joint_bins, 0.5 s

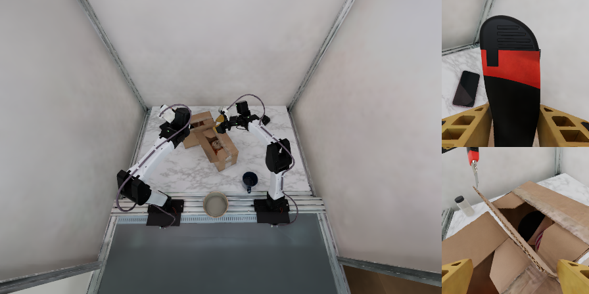R joints 23 115 97 -23 -55 -20, 425 16 227, 10 92 -37, 95 -20 -25, 75. L joints -26 84 78 -24 -50 -55, 414 237 327, 84 42 -33, 54 -68 50, 37. Camera -157 1 984, 49 -1 -87, -1 -100 1

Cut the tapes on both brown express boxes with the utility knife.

123 126 133 116 123 120 206 129 132 140 119 129 128 0
